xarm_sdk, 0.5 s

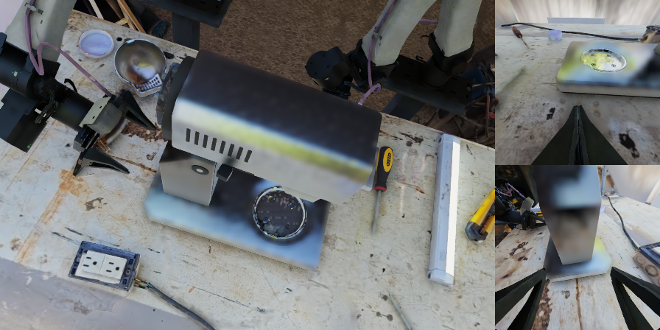R 448 -214 100, 6 94 -35, 100 -8 -5, 88. L 302 115 20, 92 11 -38, 12 -99 1, 0. Camera 719 -1 761, -43 -2 -90, -32 94 13
right.set_servo_cartesian([447.9, -214.4, 99.6, -171.9, -69.5, 77.9])
right.set_gripper_position(833)
left.set_servo_cartesian([302.1, 115.5, 20.3, 178.6, -67.9, 8.3])
left.set_gripper_position(0)

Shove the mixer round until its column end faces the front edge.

right.set_servo_cartesian([448.1, -189.0, 117.5, -175.3, -75.5, 85.6])
right.set_gripper_position(841)
left.set_servo_cartesian([302.1, 115.6, 20.4, 178.4, -68.0, 8.5])
